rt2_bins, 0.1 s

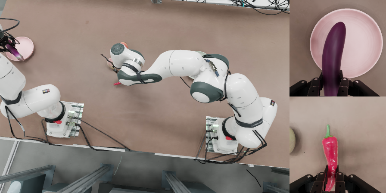R 284 154 36, -1 1 -100, -31 -95 -1, 17. L 384 924 92, -14 -10 -98, 77 -64 -4, 34. Camera -141 -15 1136, 26 2 -96, 9 -100 1

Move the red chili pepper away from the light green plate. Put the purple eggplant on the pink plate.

0 128 128 128 128 128 128 254 128 129 126 128 128 128 255
